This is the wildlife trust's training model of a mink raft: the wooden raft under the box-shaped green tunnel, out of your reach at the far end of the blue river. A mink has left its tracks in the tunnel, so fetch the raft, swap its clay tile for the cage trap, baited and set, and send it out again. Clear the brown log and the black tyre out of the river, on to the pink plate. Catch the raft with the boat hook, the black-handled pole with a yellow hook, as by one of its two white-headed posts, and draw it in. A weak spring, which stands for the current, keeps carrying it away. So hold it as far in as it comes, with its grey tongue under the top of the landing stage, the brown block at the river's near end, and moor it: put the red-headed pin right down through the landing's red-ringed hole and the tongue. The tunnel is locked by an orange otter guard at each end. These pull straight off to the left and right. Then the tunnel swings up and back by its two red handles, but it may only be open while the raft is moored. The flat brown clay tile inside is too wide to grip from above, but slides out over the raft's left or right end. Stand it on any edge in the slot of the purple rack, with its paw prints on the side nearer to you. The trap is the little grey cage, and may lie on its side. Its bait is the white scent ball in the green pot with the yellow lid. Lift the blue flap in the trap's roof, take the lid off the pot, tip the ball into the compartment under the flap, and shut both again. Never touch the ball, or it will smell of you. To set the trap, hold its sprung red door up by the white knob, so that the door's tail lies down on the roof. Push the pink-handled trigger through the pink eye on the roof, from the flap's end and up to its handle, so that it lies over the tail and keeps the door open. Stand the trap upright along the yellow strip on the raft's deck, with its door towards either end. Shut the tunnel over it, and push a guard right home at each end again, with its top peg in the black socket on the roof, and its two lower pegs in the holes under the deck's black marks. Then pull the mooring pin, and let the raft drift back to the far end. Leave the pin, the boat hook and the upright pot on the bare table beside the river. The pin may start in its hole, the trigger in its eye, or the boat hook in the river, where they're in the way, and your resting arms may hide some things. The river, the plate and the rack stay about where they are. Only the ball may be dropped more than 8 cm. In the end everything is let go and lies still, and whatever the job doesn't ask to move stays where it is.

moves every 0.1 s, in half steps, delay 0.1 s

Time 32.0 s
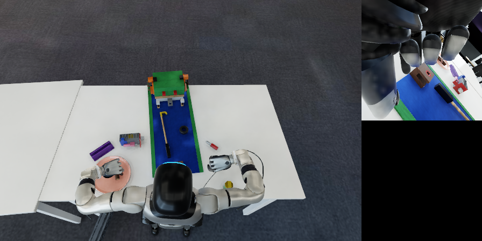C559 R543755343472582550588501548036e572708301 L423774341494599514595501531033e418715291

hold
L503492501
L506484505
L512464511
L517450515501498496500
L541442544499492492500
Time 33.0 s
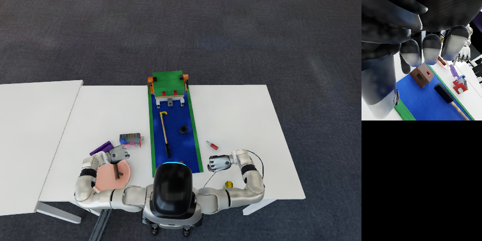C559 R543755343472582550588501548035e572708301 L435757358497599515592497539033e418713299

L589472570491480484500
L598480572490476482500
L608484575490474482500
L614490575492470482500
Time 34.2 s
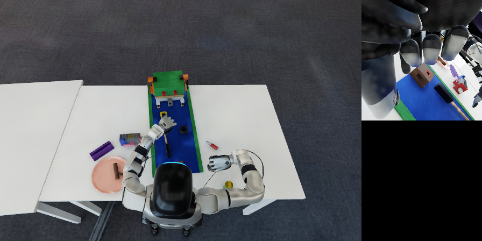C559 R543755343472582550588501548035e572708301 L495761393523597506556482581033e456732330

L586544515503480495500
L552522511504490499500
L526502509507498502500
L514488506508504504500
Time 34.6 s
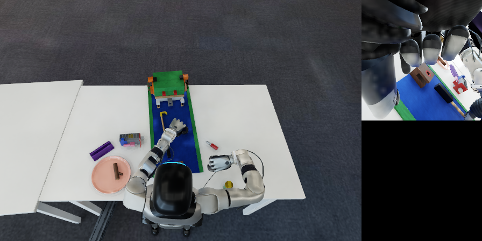C559 R543755343472582550588501548035e572708301 L504769394525597506547483587033e467732330

L520482504509506501500
L521480502507506502500
L524480503509508501500
L519484500506506500500
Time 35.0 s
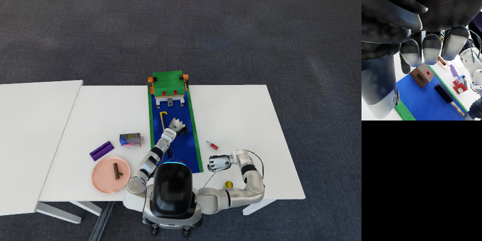C559 R543755343472582550588501548035e572708301 L504768395524597508547481586033e468732331

L513490500
L508494499
hold
hold
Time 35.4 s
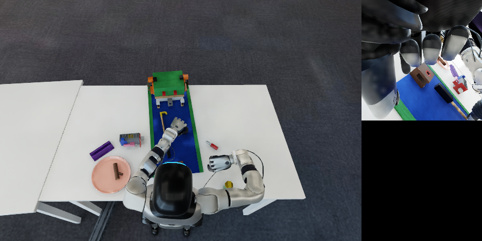C559 R543755343472582550588501548035e572708301 L505766395524597510549480585033e468732331

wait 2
L502506499
L502512499
L503524497
L505534496
L503538497
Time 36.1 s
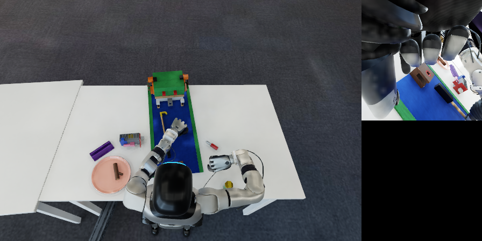C559 R543755343472582550588501548035e572708301 L506769395524596510549479585033e470731331

L497538499
L496524499
L495514497
L499504498
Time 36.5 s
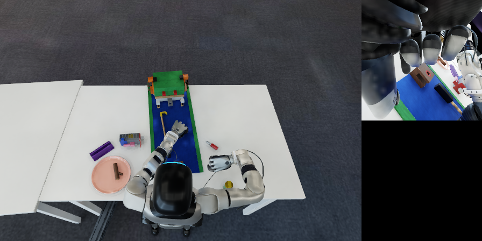C559 R543755343472582550588501548035e572708301 L506774394524597510548479585033e472730331

hold
L501504497
L501504497
hold
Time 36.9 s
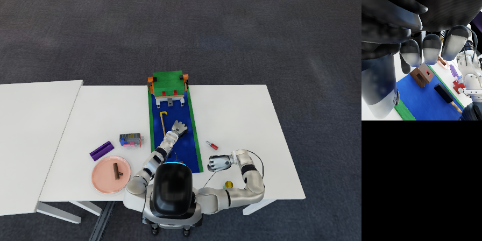C559 R543755343472582550588501548035e572708301 L506774394524597510549479585033e472730331

hold
L500502500498500501464
L500500500498500501464
L498500501498500501491
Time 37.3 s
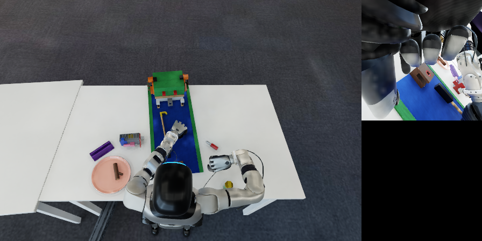C559 R543755343472582550588501548035e572707301 L506774395523597510549480585012e472730331

L502500499500500500491
L502500499500500500491
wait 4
Re499474511
Re495448525
R500504494e495450525
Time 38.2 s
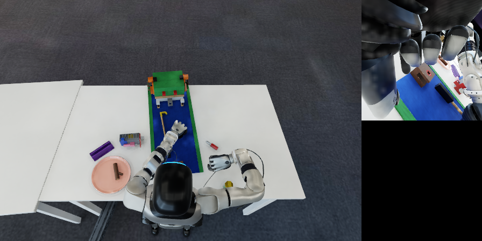C559 R543753345472580553586497551035e572705302 L506774394523597510549480585012e472730331

R505518482492506502500
R508514485494508502500
R504496505503506503500
R501486516509504501500
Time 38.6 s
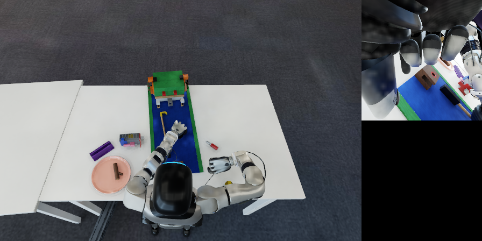C559 R543756342472583548587501549035e572701304 L506774394523597510549480585012e472730331

R501490510506502500500
R501496504
hold
hold
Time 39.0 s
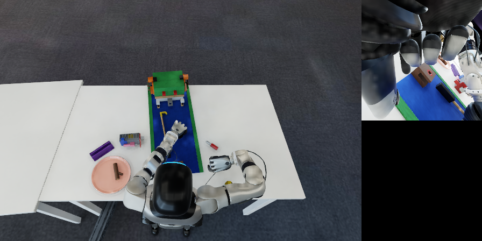C559 R544755343473582550588500548035e572700304 L506774394523597510549480585012e472730331

hold
L499492498
L497486499
L501476497501500496491
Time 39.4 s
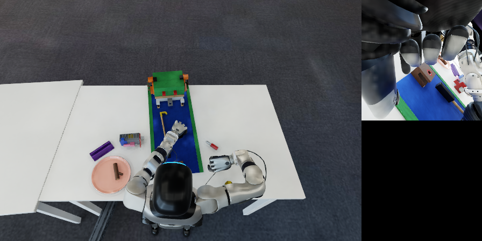C559 R544755343473582551588499548035e572700305 L507773394524597509549480585012e471731331

L494472500
L489460499499496496491
L489450497499494496491
L473442496498488494491
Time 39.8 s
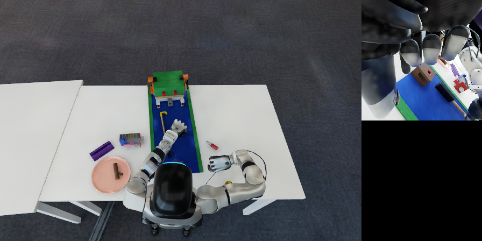C559 R544755343473582551588499548035e572700305 L505768393524597508547481586012e467733329

L458438492498482492491
L442428489496476489491
L434422485498472486491
L423420480498468486491
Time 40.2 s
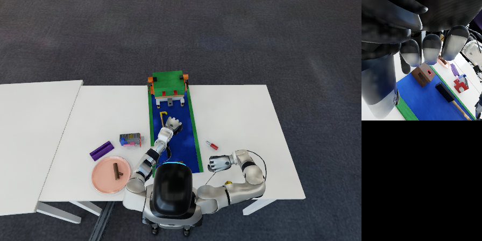C559 R544755343473582551588499548035e572700305 L496757391528596508534482592012e460735327

L412422475496464489491
L396434464498460492491
L385446455500458494491
L377466442501456497491
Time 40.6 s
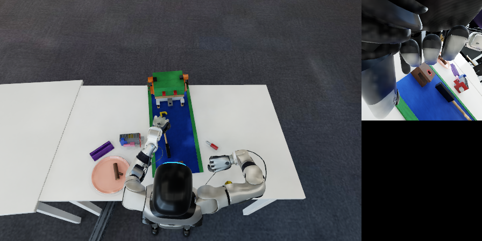C559 R544755343473582551588499548035e572700305 L479747385530595510512486598012e451738322

L375478437502456499491
L372484433503454501491
L370486434503454501491
L369486432505454503491
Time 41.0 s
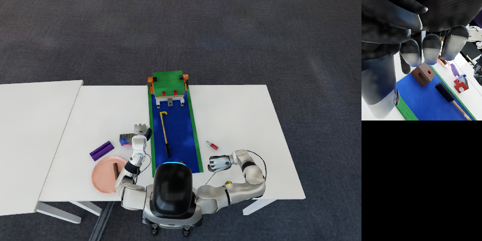C559 R544755343473582551588499548035e572700305 L458746373526595515487488598012e441740312

L369488430503454503491
L369492430504456505491
L371498430504456507491
L382524426504460507491
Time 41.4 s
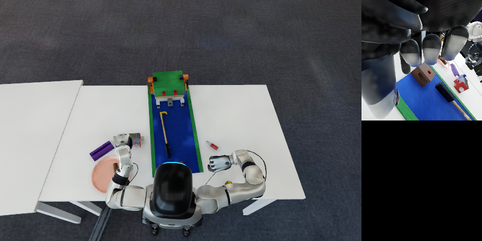C559 R544755343473582551588499548035e572700305 L436747360519596520462488592012e435740297

L389542426504464511491
L404566428504470513491
L413582431504474518491
L430590436503478516491
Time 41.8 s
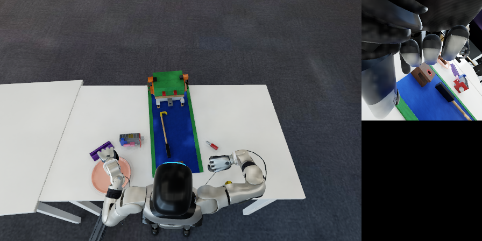C559 R544755343473582551588499548035e572700305 L420759347510596525446484583012e436740281

L438590444501484516491
L459570465499490511491
L474554477496496508491
L485530486497498505491
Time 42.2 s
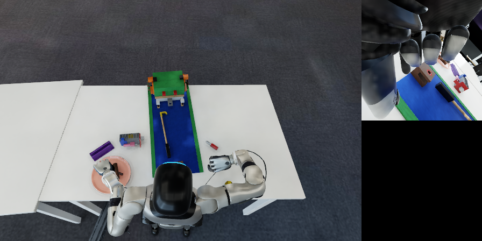C559 R544755343473582551588499548035e572700305 L414772342503596527441480578012e441742275

L489516487
L492504488
L492502488
L491502486
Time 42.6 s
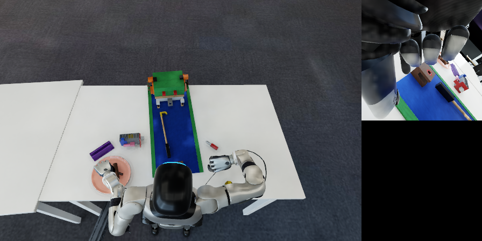C559 R544755343473582551588499548035e572700305 L413774342502596527441479578012e442742275

L491502486
L492502488
L495502491
L496500495
L497500497
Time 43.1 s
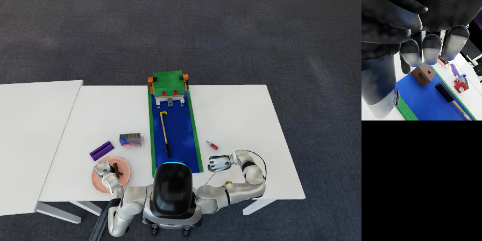C559 R544755343473582551588499548035e572700305 L413774341501596527441479578012e442742274

hold
hold
hold
R490500509501502502500 L499500498498500501515
R479500519503504501500 L499500498498500501515
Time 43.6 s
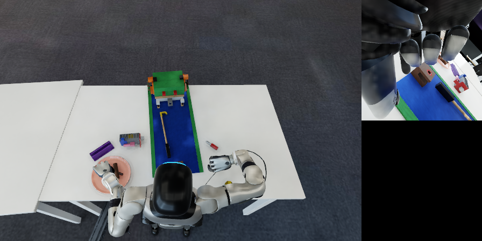C559 R544755343473582551588499548035e571700305 L412774341501597526441480578012e442742274

R453498542505510503500 L501492502501502502510
R433496559508514504500 L503478510503504503500
R403496564504518505500 L507456517504508507500
R385498561501520504500 L509440520505512509500
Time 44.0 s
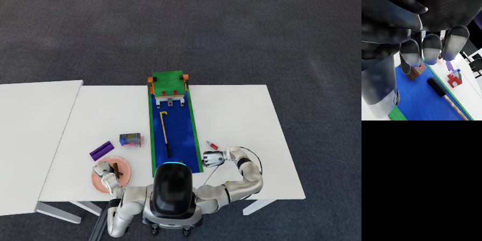C559 R533755353477580555591498541035e569703311 L413772341501597525443480579019e440741275

R371496556497522503500 L525420551511532522500
R368496552495522504500 L540408582514550531500
R367504544492522502500 L557416593515566539500
R370516539492522502500 L564428589513572540500
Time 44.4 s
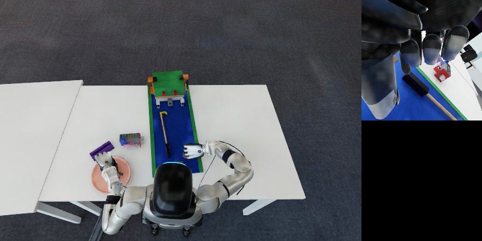C559 R509756361482581555595500531035e561708321 L418757352492594532469467589019e434738278

R382542525491520499500 L570452574510574539500
R391562513492516496500 L574466567510576537500
R438544509495512497500 L575488552506576534500
R480520509499508496500 L577496545505576534500
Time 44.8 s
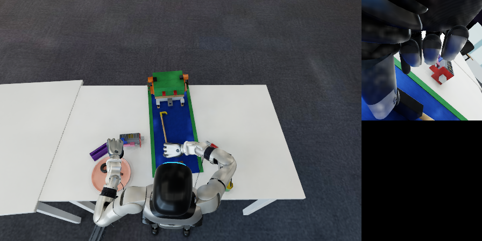C559 R488765362487585551597501524035e550715329 L430750365486589543521460589019e427733285

R501500508 L578500540502576533500
R494496502 L576500541503576535500
R494496500 L573502540503574535500
R494496500 L572504536503574535500
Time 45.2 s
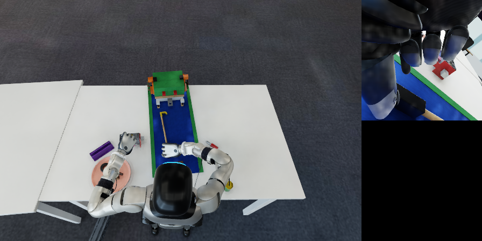C559 R490766364490585552598499521035e548717330 L443749372490585551567468567019e423728293

R494496500 L560524523496574535500
R496496501 L546542513491574537500
R496496501 L518572492479570538500
R498496501 L501596477471568541500
